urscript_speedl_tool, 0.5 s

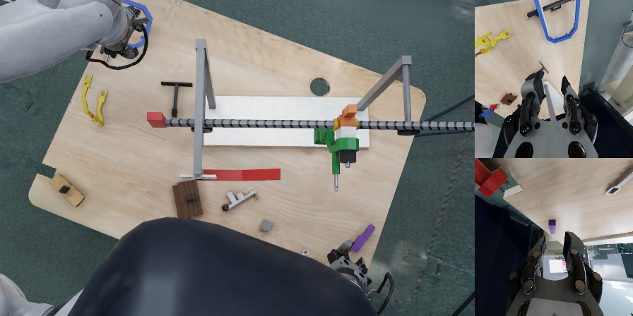R 249 1035 -49, 32 86 39, -77 0 64, 34. L -212 884 388, 4 97 25, 48 -24 84, 31. Camera 1092, 0 99 16, 100 0 0

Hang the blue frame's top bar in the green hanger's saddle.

speedl(in_tool([-0.001, 0.000, 0.000, 0.00, 0.00, -0.01]), a=5) # right
rq_move(185) # right
speedl(in_tool([0.092, -0.011, 0.192, 0.18, 0.15, -0.39]), a=5) # left
rq_move(187) # left
